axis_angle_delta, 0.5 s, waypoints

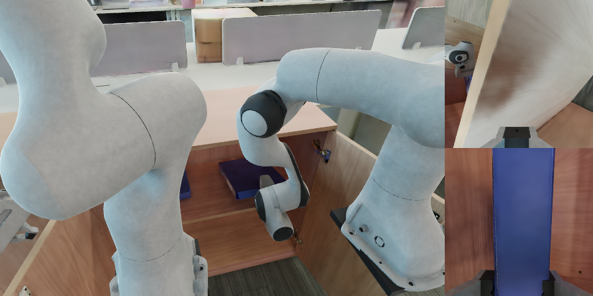R 448 -161 106, 95 -12 -27, 27 0 96, 34. L 211 558 373, 23 -63 -74, -25 70 -67, 0. Camera -304 201 941, 78 -20 -59, -24 -97 0

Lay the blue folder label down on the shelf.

right position: -0.2 0.0 -2.9; rotation: 0.03 1.00 -0.01 10.8; gripper: 7.8
left position: 0.1 -0.1 0.0; rotation: -0.17 0.98 0.01 0.2
